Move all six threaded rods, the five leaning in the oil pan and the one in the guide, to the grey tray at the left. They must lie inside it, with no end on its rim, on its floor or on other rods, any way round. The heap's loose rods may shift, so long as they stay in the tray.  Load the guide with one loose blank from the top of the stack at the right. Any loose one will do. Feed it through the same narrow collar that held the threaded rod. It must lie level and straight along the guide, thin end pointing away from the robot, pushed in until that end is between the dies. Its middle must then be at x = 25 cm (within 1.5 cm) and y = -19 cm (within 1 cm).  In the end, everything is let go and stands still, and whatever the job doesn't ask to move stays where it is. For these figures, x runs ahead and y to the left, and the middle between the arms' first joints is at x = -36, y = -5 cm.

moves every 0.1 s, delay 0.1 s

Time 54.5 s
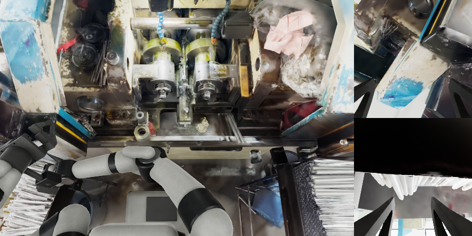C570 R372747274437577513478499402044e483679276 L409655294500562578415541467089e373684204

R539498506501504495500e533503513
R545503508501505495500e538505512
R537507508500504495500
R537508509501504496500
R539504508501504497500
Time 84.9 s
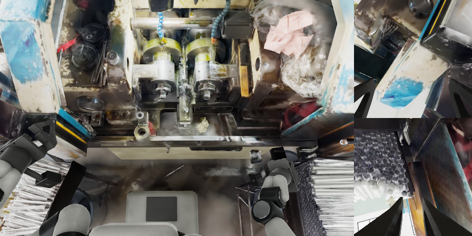C570 R599712276569563535475475594023e562625192 L409655294500562578415541467089e373684204

R521498492504506498500
R521498493504506498500
R521499491503506498500
R514500494502504499500
R511500496502503499500
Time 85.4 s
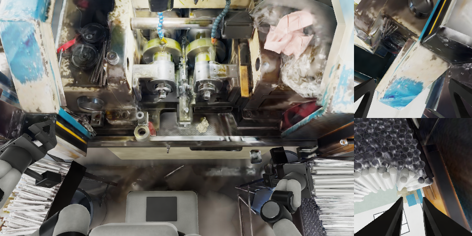C570 R608711273574560532483471594023e563625192 L409655294500562578415541467089e373684204

R510500496501503499500
R509500497501503499500
R509500497501503500500
R509500497502502500500
R508500497502502499500
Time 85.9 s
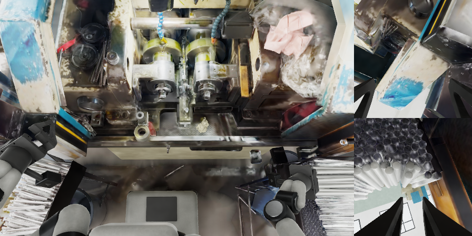C570 R612711272576558529487469594023e563625193 L409655294500562578415541467089e373684204

R506501497
R503502499
R501502498
R501502498
R501502498
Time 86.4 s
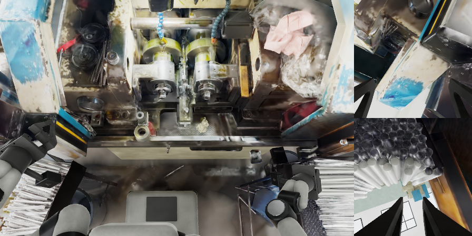C570 R614710271577557529488468594023e563625194 L409655294500562578415541467089e373684204

R501502498
R501502498
R501502498
R501501498
R500501499
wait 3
R502502499501501500500
R504504499502502499500
R509507500504504498500
R512510501505505498500
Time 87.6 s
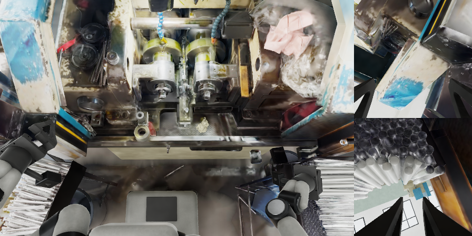C570 R617711271579555529491464593023e565626197 L409655294500562578415541467089e373684204

R515513501507506497500
R516514502508507497500
R513516503506506498500
R511514505504504498500
R508510507503501498500
